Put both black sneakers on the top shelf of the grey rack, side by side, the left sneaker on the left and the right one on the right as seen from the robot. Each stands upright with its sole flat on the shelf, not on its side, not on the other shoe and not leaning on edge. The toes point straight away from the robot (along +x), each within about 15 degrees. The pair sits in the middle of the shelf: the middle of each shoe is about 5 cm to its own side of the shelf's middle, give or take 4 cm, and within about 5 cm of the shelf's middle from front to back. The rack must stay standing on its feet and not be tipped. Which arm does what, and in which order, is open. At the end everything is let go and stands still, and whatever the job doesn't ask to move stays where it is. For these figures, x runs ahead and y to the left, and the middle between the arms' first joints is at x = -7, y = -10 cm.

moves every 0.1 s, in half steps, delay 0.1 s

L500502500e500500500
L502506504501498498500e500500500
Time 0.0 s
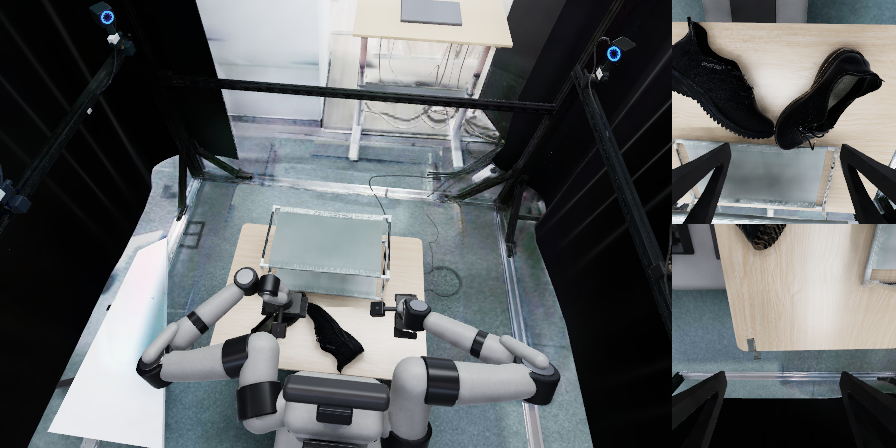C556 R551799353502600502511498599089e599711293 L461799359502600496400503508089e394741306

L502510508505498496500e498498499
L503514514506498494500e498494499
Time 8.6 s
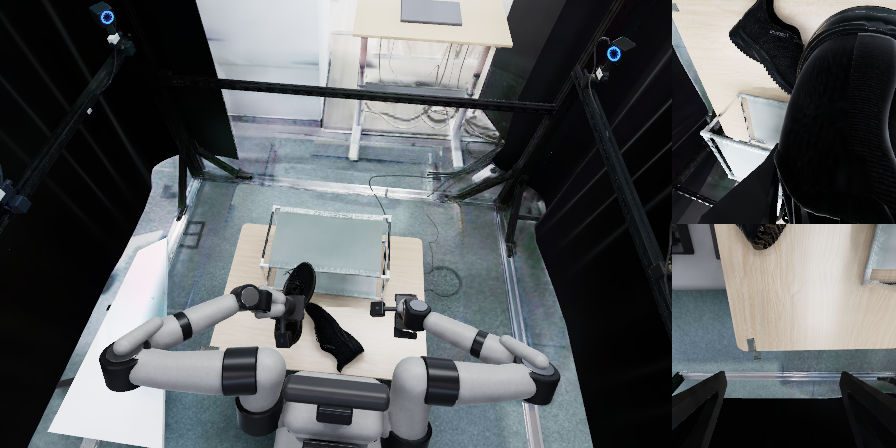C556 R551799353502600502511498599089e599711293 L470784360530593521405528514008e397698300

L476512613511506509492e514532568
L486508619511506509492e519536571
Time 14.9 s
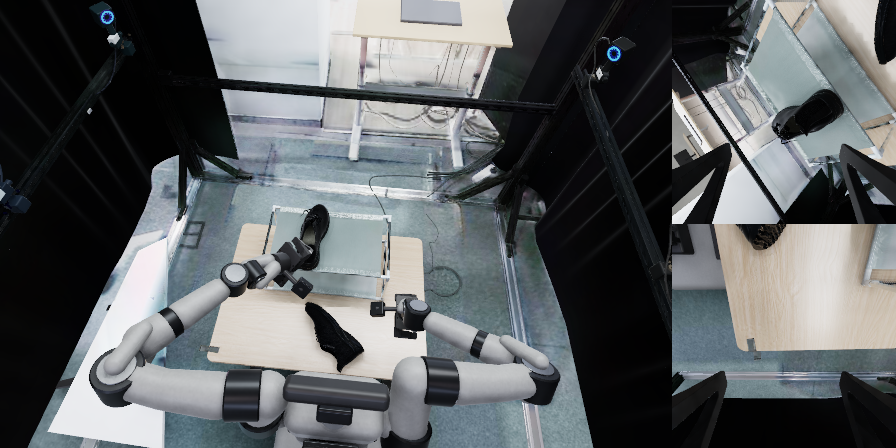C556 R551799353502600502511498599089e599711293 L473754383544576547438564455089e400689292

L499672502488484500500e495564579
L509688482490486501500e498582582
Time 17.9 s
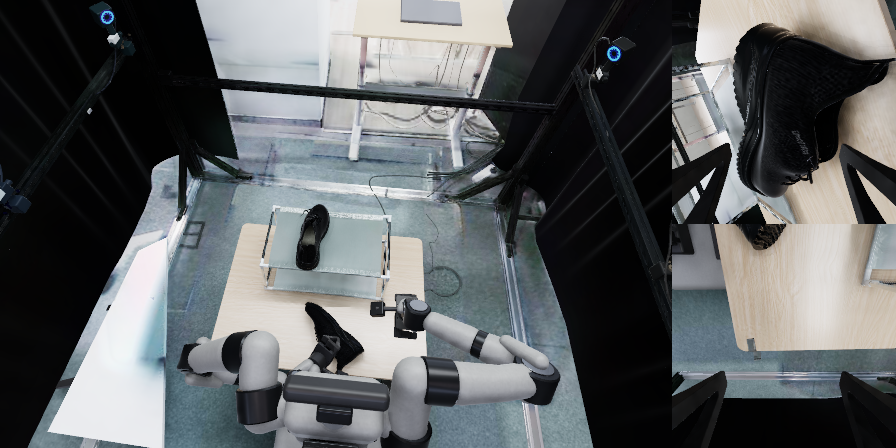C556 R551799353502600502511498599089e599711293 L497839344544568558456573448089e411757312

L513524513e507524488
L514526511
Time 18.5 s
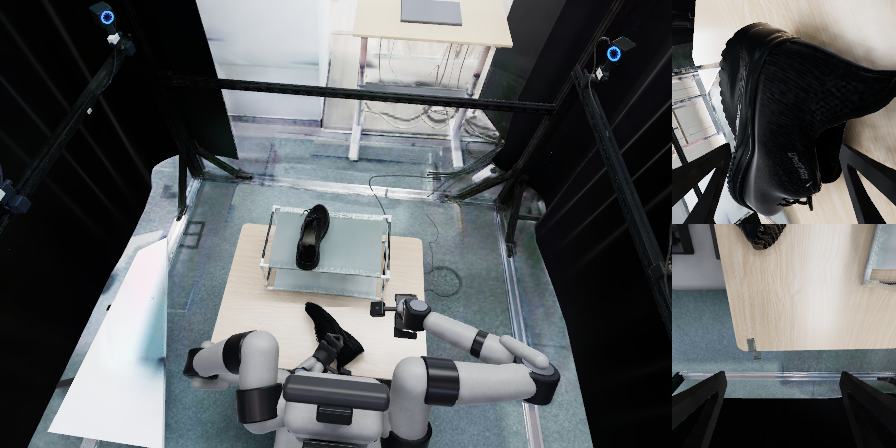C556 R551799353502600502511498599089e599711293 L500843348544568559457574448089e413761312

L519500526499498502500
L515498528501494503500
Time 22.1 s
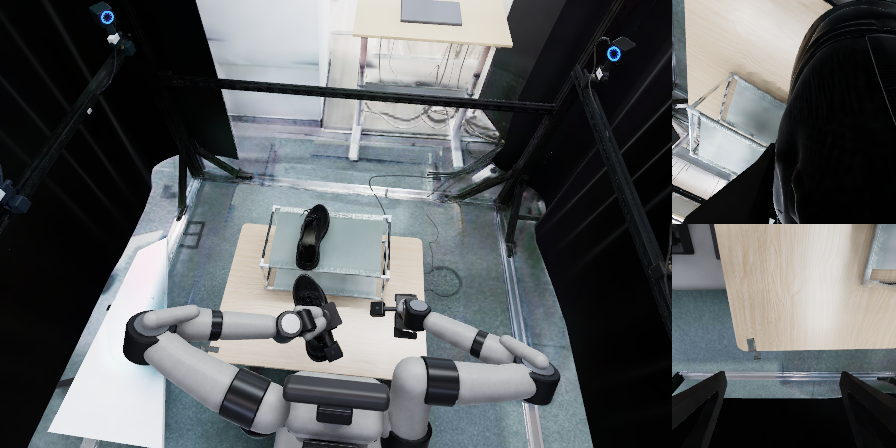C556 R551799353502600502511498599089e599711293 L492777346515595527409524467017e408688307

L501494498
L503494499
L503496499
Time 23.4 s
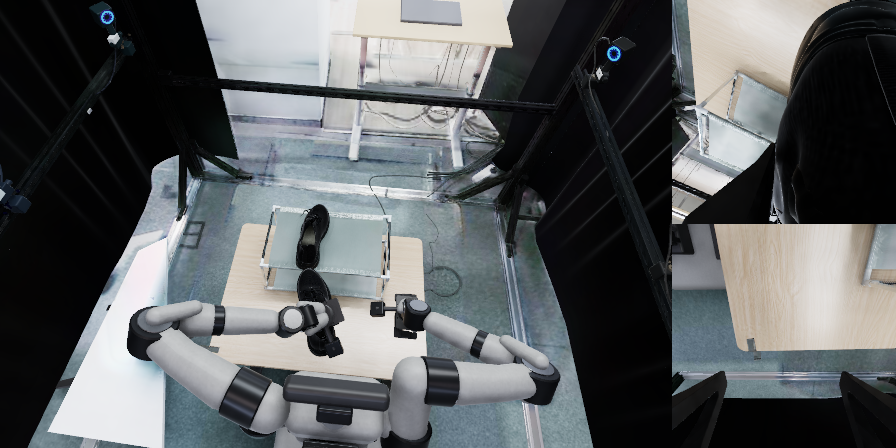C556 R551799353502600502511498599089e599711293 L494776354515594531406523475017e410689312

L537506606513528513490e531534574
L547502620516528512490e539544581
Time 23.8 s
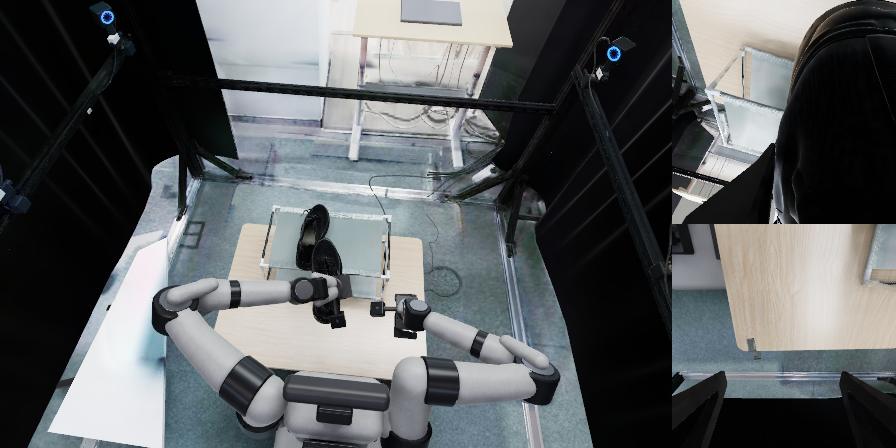C556 R551799353502600502511498599089e599711293 L503775378514591539402517496017e417697327

L566488634514518509490e559570580
L564490631512514507490e564576571
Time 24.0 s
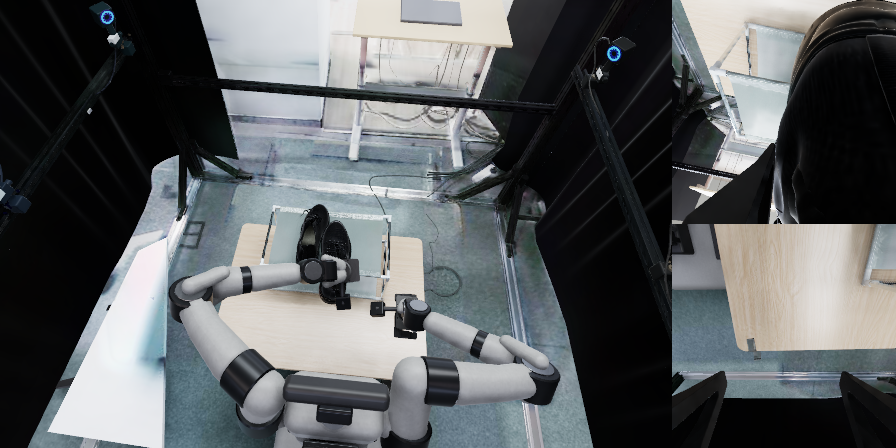C556 R551799353502600502511498599089e599711293 L509772392514589544401514504017e422703334

L555496622507508504490e568580564
L544504610e570582554
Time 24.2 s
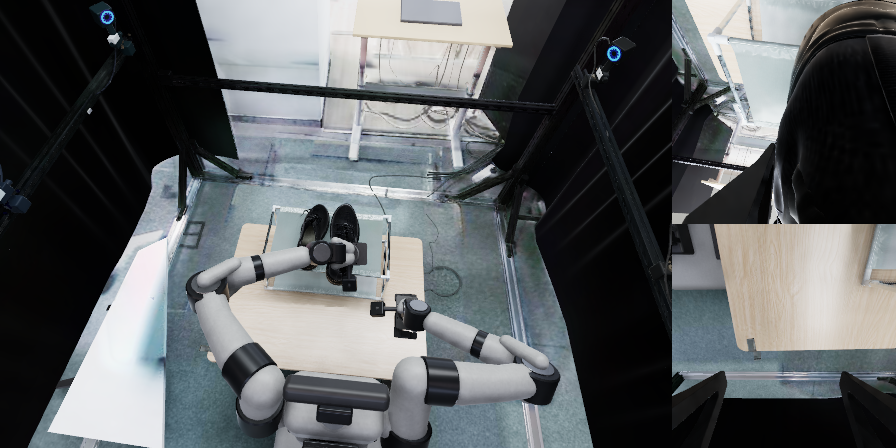C556 R551799353502600502511498599089e599711293 L515770405515587546401512508017e428710341

L529518596493498503490e571582545
L516536579486496503490e573578534
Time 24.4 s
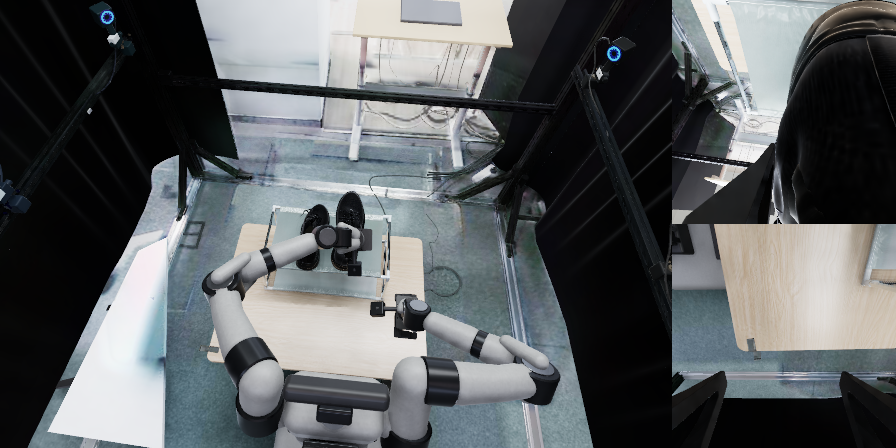C556 R551799353502600502511498599089e599711293 L517770416514588546401512508017e435717345

L510552556482494503490e569574525
L503566533478494501490e563568516
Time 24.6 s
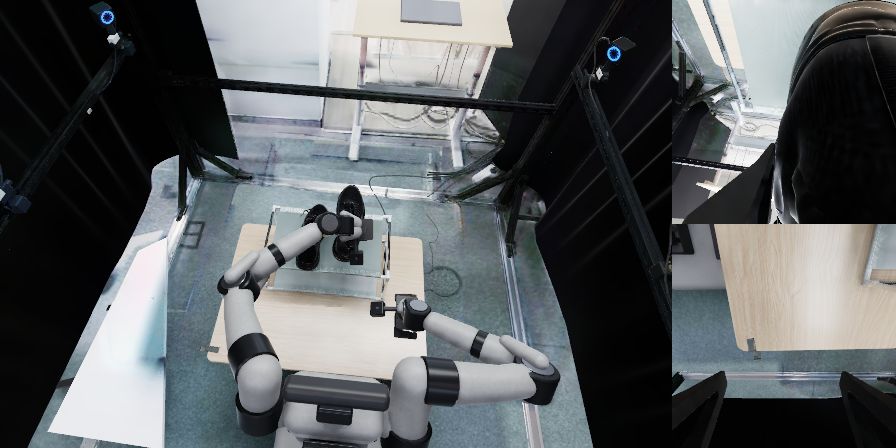C556 R551799353502600502511498599089e599711293 L518774423513590542401512505017e441724348

L500574514474496500490e557560510
L497576501474498500490e551550506
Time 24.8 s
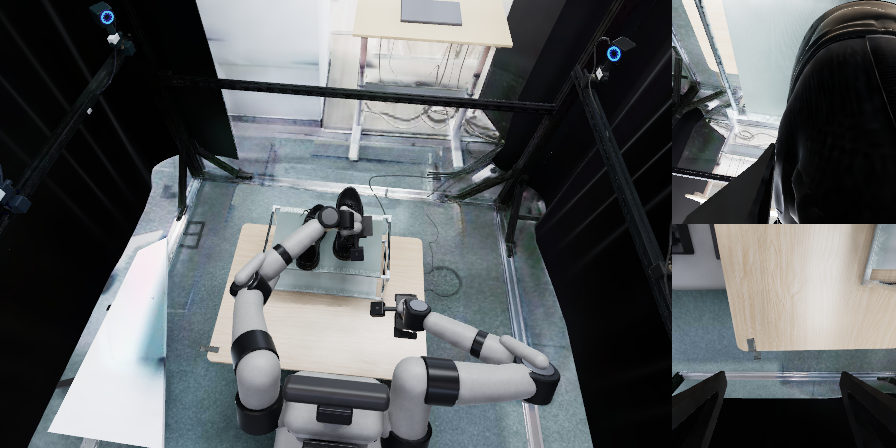C556 R551799353502600502511498599089e599711293 L517781426513593534401513502017e447730349

L500570488476498501490e541540502
L503554483481500500490e531528500
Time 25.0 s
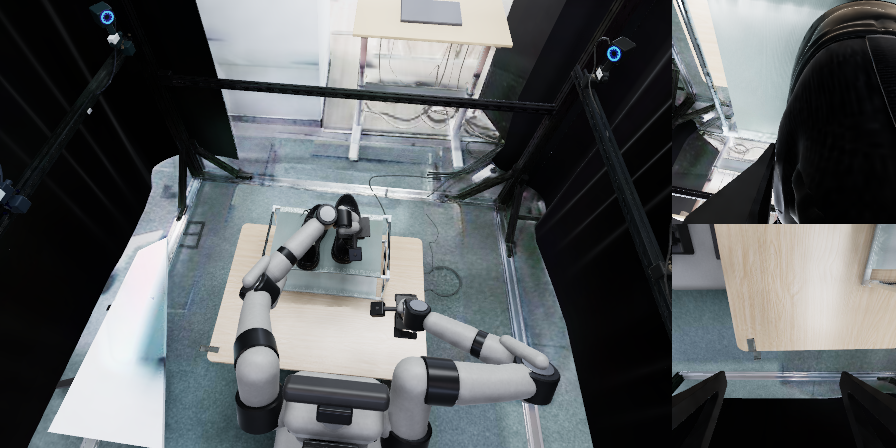C556 R551799353502600502511498599089e599711293 L516788425512596526401512500017e450734349

L506532487488500500490e521518501
L503514495e510508499
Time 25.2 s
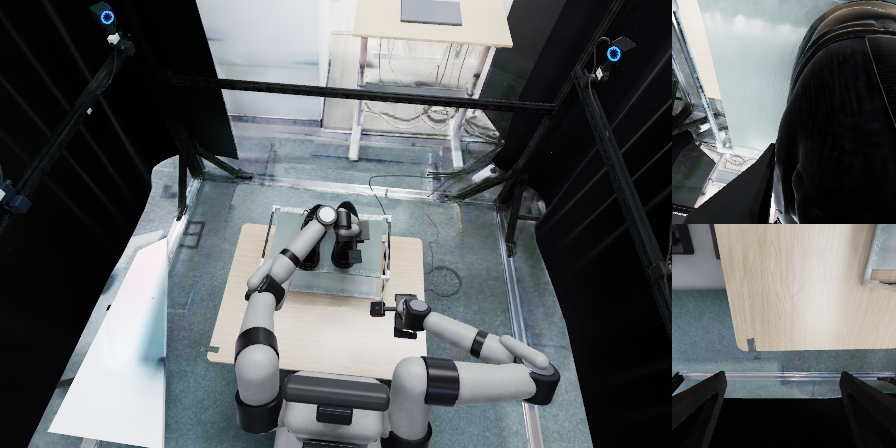C556 R551799353502600502511498599089e599711293 L517791424513597522401513500017e452736349

L500504500
hold
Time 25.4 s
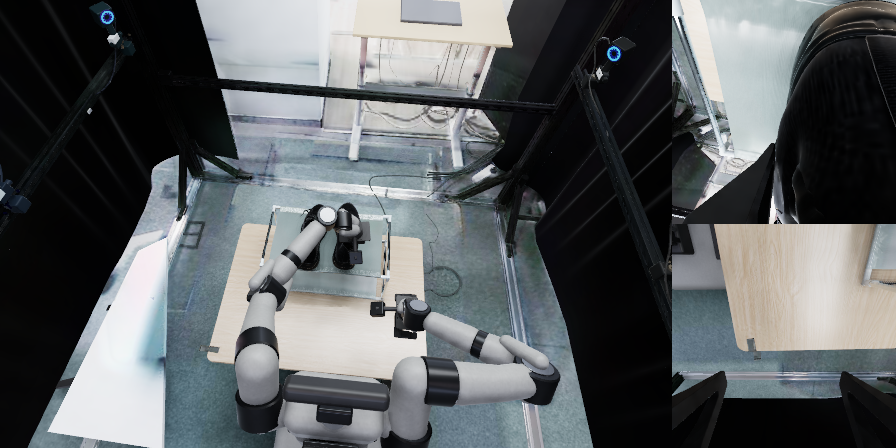C556 R551799353502600502511498599089e599711293 L518792424513597522401513500017e453736349

hold
hold
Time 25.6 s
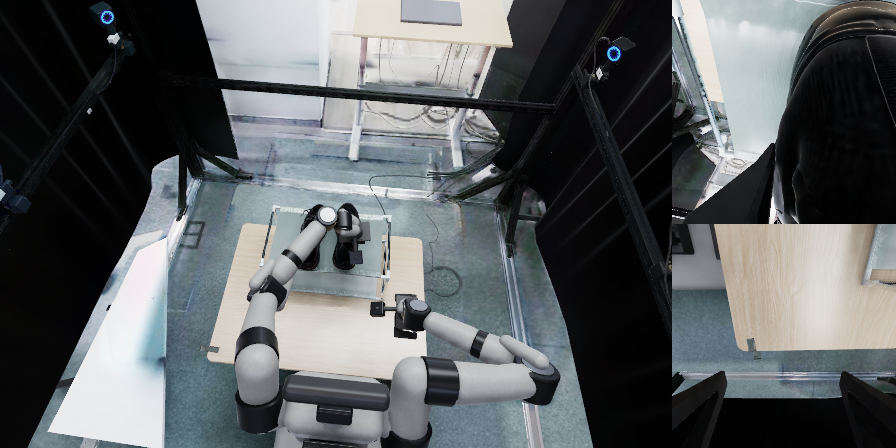C556 R551799353502600502511498599089e599711293 L518792424513597522401513500017e453736349

hold
hold
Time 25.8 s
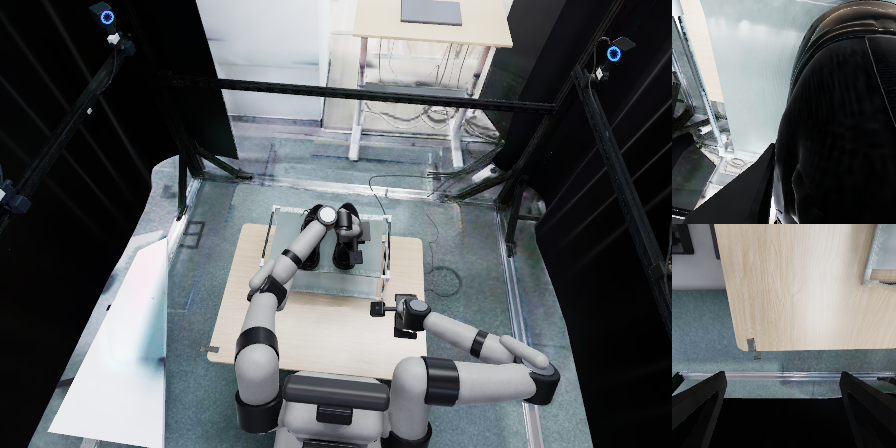C556 R551799353502600502511498599089e599711293 L517792424513597522401513500017e453736350

hold
hold
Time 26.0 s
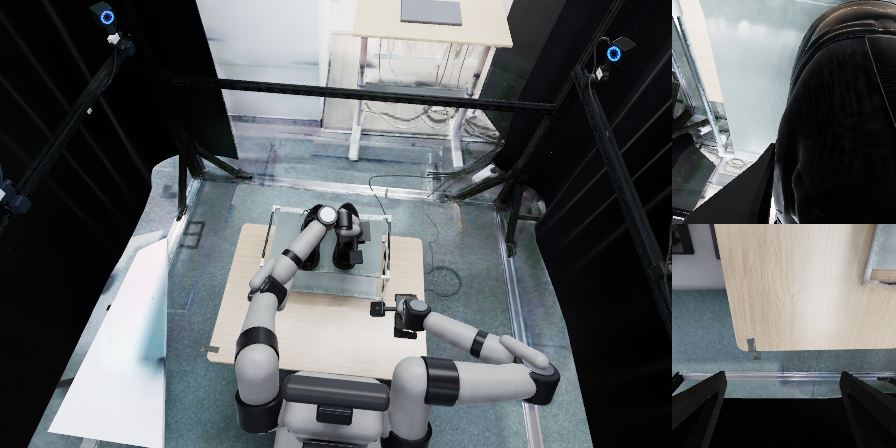C556 R551799353502600502511498599089e599711293 L517792424512597522401513500017e453736350

L498514499
L498526499
L501522498
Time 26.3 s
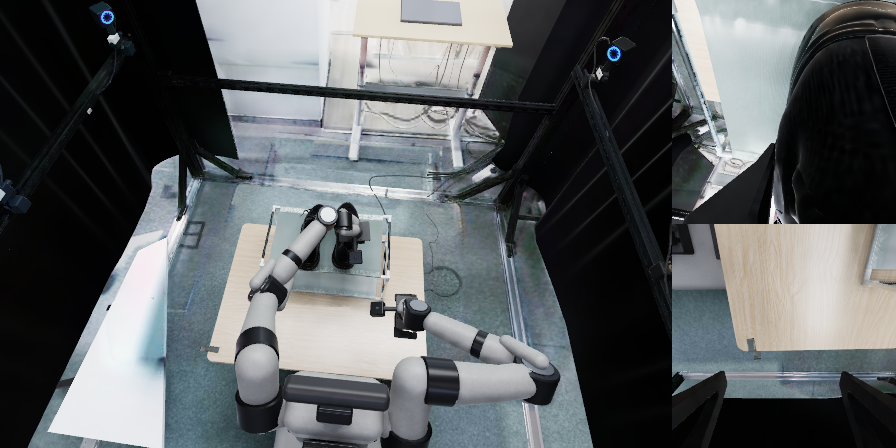C556 R551799353502600502511498599089e599711293 L517793424511597523401511500017e454737349

L505518496
L507512497
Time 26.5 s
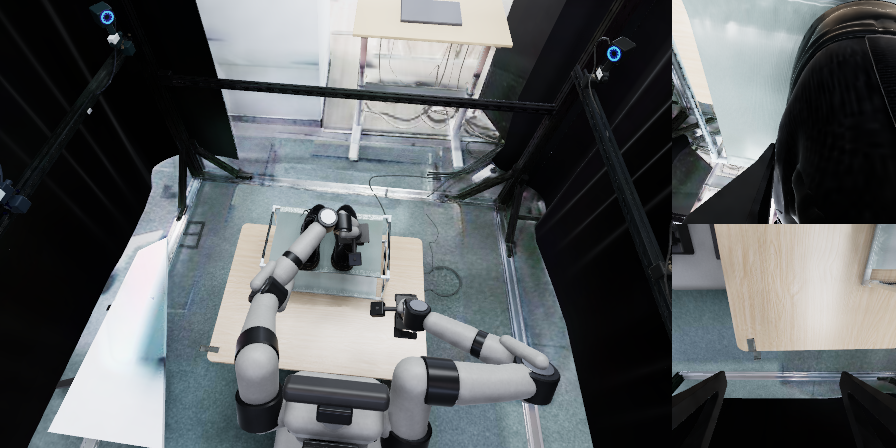C556 R551799353502600502511498599089e599711293 L516796424511597522401511499017e454738349

L508506498499502497516
L507504497499500497516
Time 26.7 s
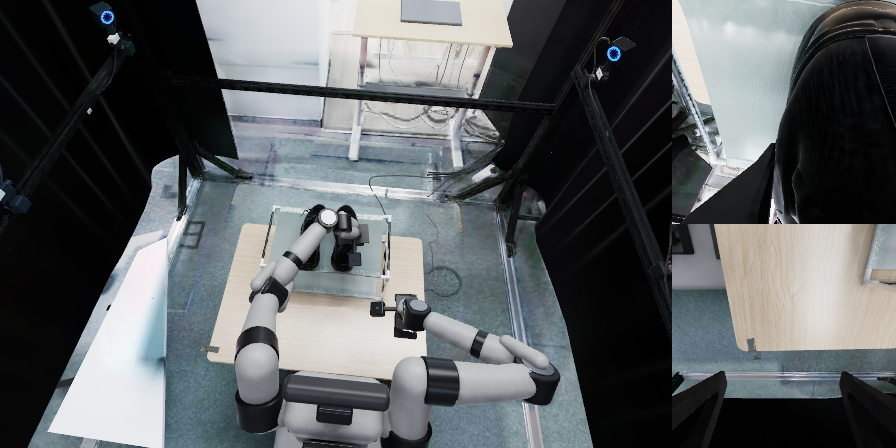C556 R551799353502600502511498599089e599711293 L517796424511597522401511499017e454738349

L506500499499500497514
hold
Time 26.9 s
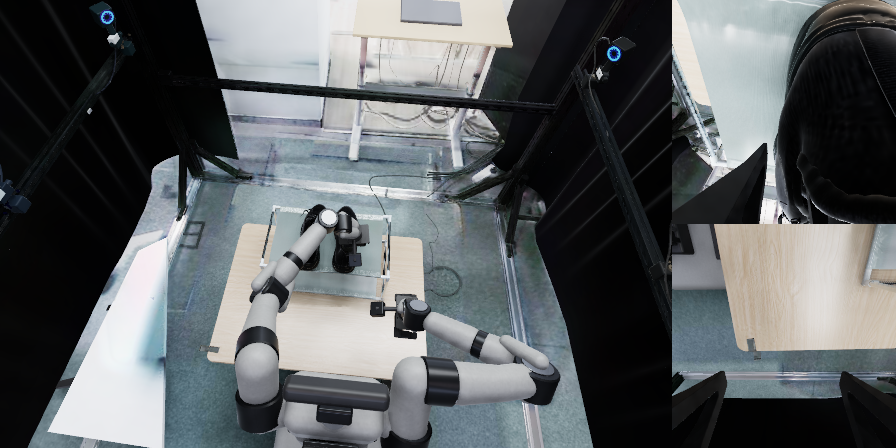C556 R551799353502600502511498599089e599711293 L517796424511597522401511500031e454738349

hold
hold
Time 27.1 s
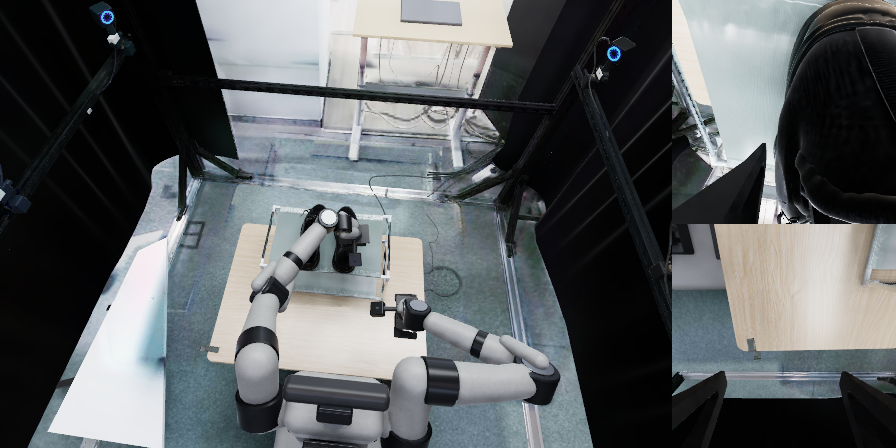C556 R551799353502600502511498599089e599711293 L517796424511597522401511499031e454738349

hold
L497470493
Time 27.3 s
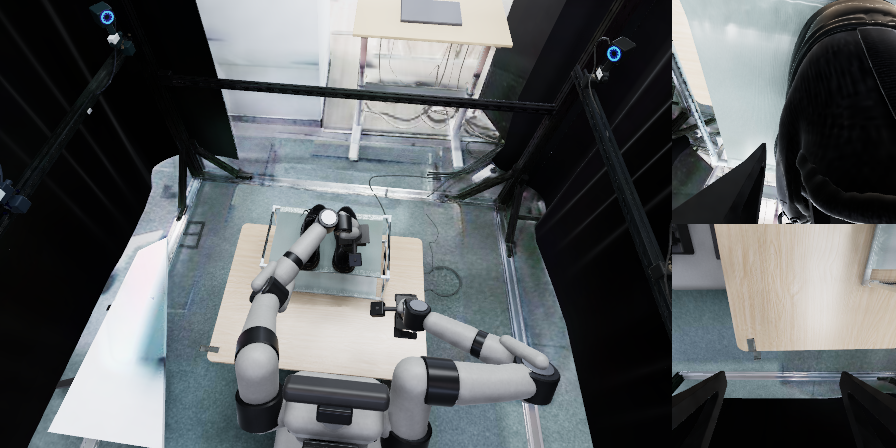C556 R551799353502600502511498599089e599711293 L517796424511597522401512500031e454738349

L493440489
L483408489
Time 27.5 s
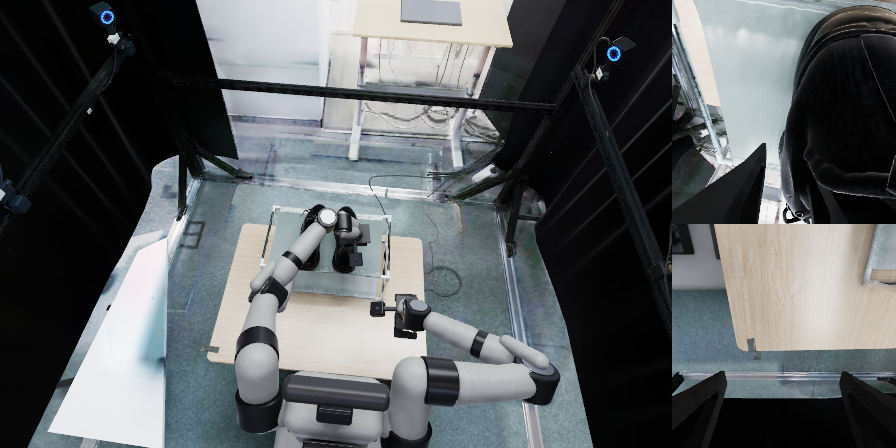C556 R551799353502600502511498599089e599711293 L517791422514597520401514499031e452737349

L481396488
L475412461502500504540
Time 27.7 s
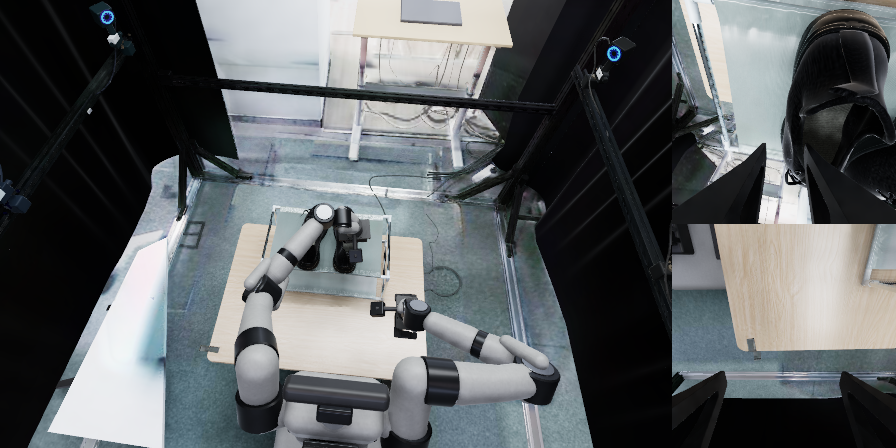C556 R551799353502600502511498599089e599711293 L517780421514597521401515500031e448734349

L470434436502500504540
L463452420501500506540e407450474
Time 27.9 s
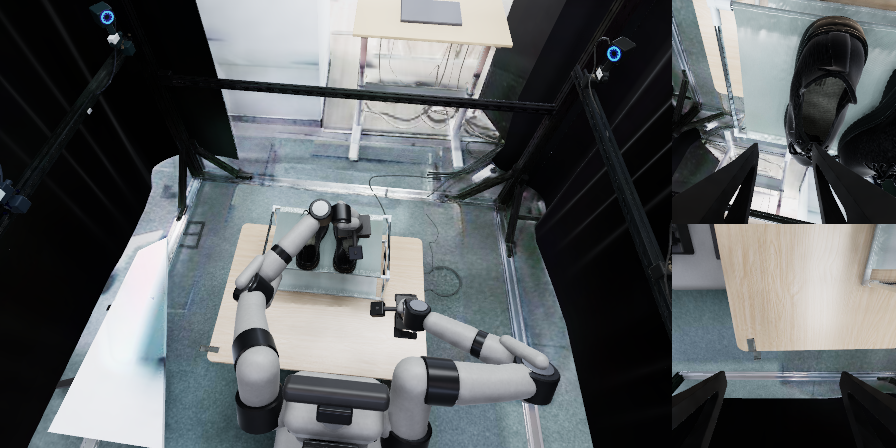C556 R551799353502600502511498599089e599711293 L516771414515596522401515501063e441731348

L455458422500496504526e412430470
L455442429502496504515
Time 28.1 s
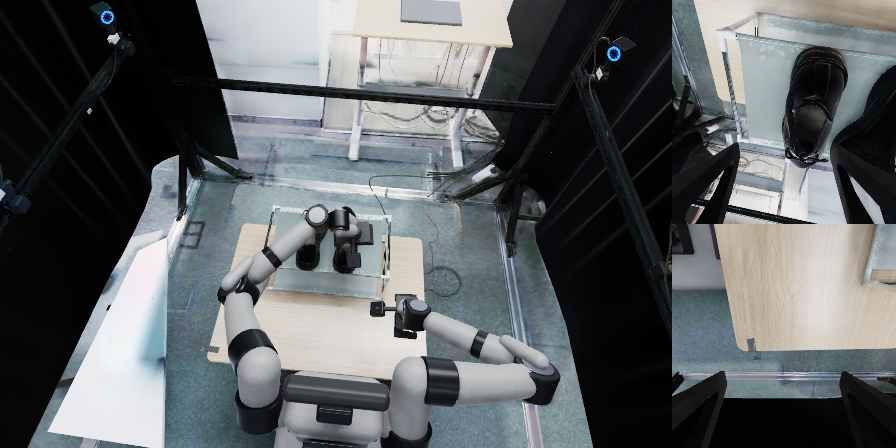C556 R551799353502600502511498599089e599711293 L512770405513597520401513500084e432726345

L463428432503498502505
L476464456
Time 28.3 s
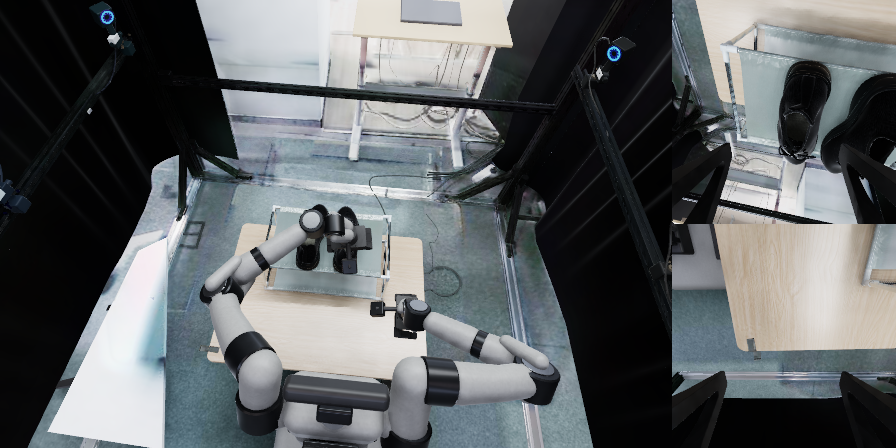C556 R551799353502600502511498599089e599711293 L510761398514596522401515500088e426721342

L484498485e486472489
L488510500e496482495
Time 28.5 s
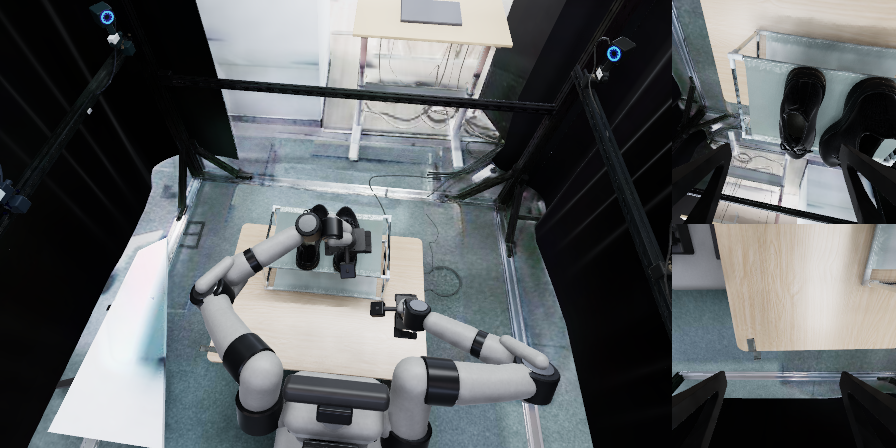C556 R551799353502600502511498599089e599711293 L509760396513597522401513501088e424718341

L493502503
L497496505
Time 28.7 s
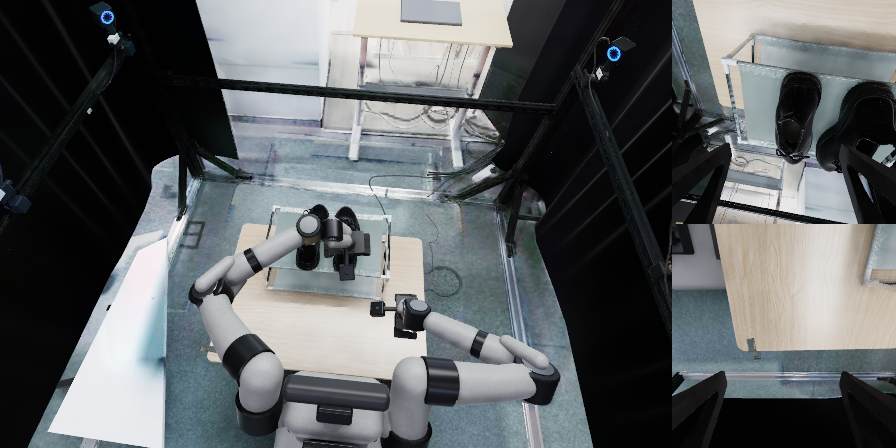C556 R551799353502600502511498599089e599711293 L508761395512597522401512501088e424717341

L498498503
L496500502
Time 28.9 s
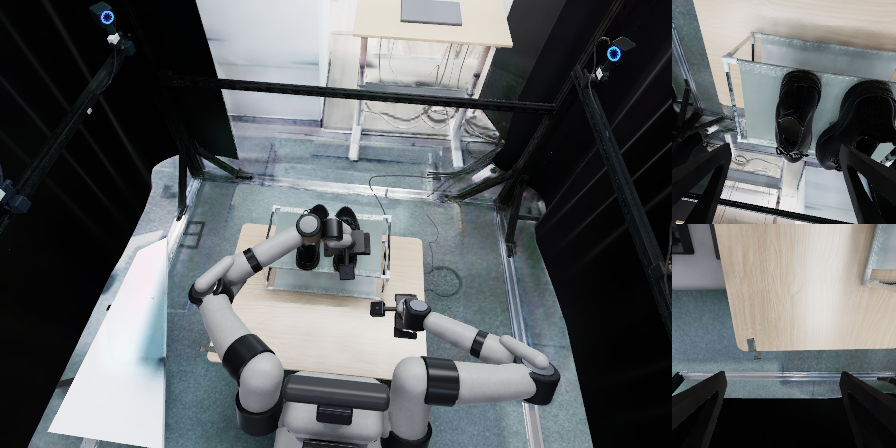C556 R551799353502600502511498599089e599711293 L508760396512597522401512501088e424717341

hold
hold
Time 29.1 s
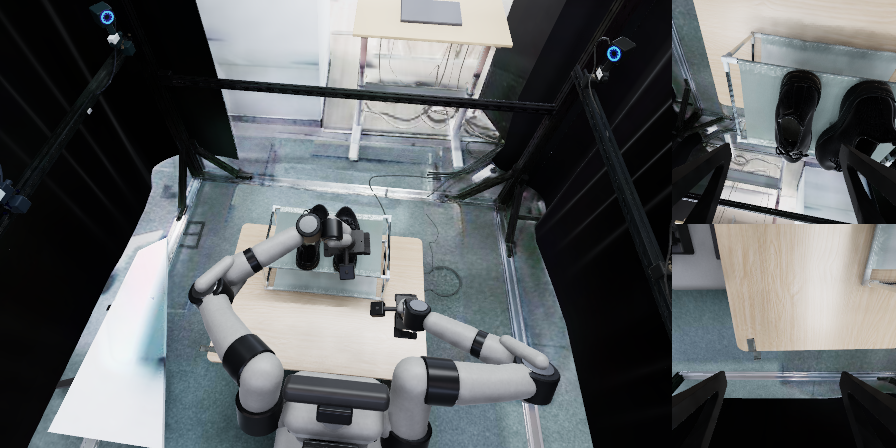C556 R551799353502600502511498599089e599711293 L508760396512597522401512500088e424717341

hold
hold
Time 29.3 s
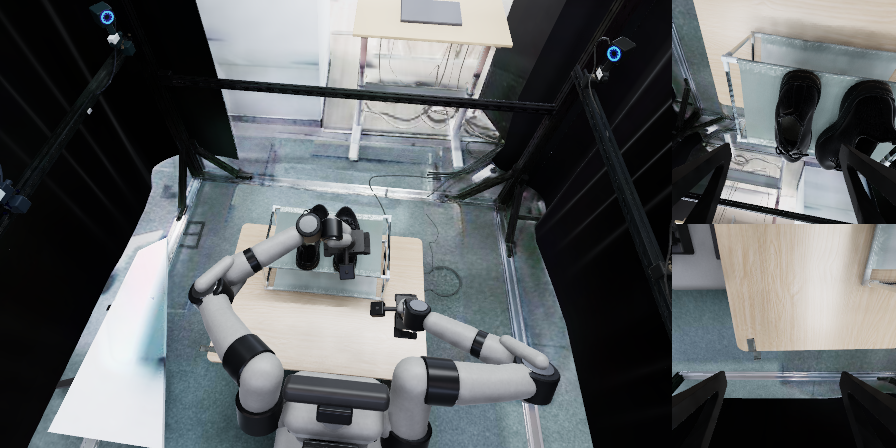C556 R551799353502600502511498599089e599711293 L508760396512597522401512500088e424717341

hold
hold
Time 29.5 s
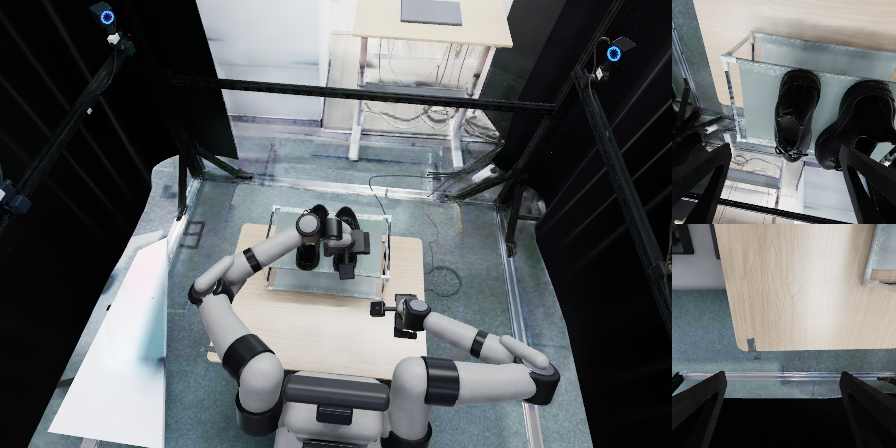C556 R551799353502600502511498599089e599711293 L508760396512597522401512500088e424717341

hold
hold
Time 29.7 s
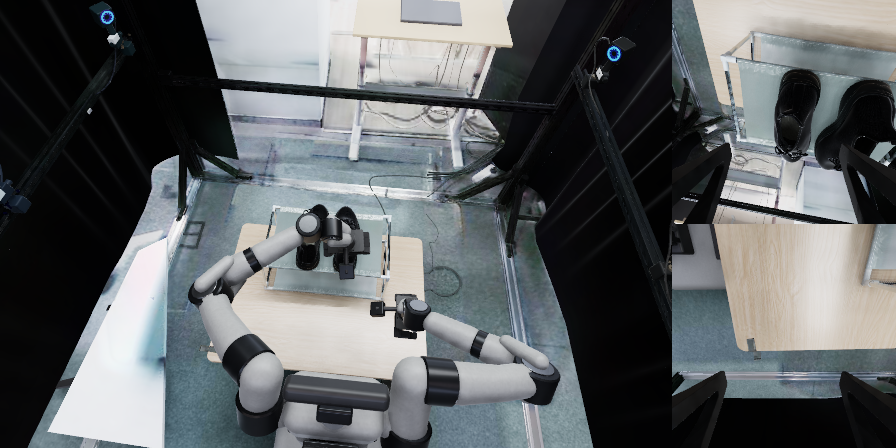C556 R551799353502600502511498599089e599711293 L508760396512597522401512500088e424717341

hold
hold
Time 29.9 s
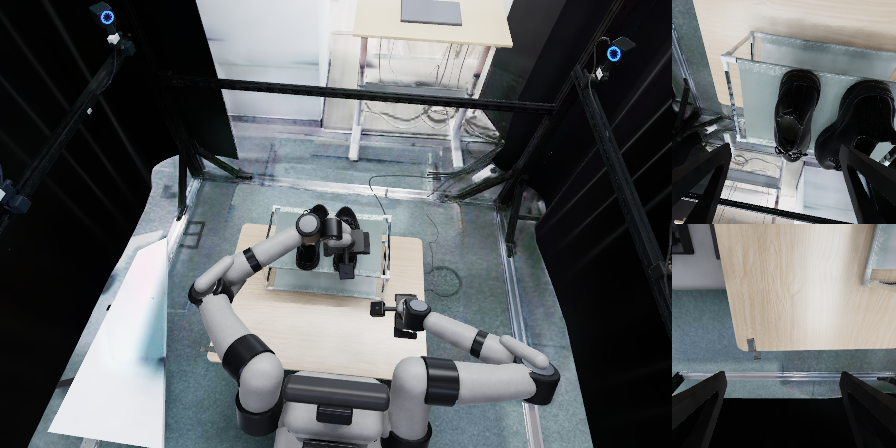C556 R551799353502600502511498599089e599711293 L508760396512597522401512500088e424717341

hold
hold
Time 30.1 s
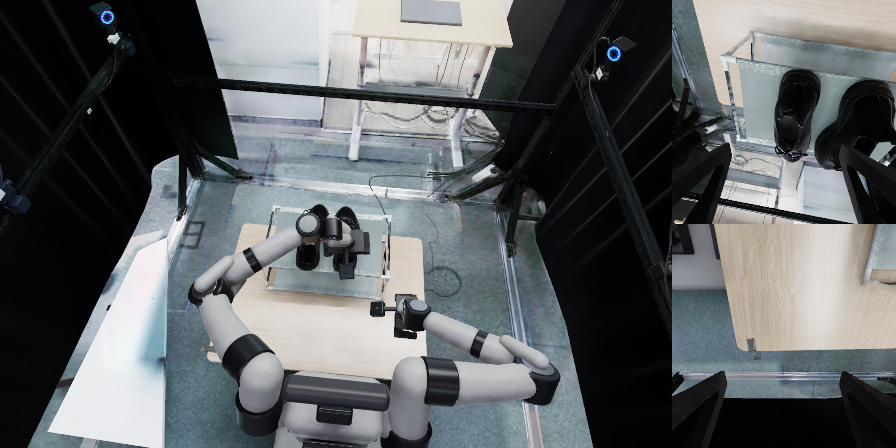C556 R551799353502600502511498599089e599711293 L508760396512597522401512500088e424717341

done
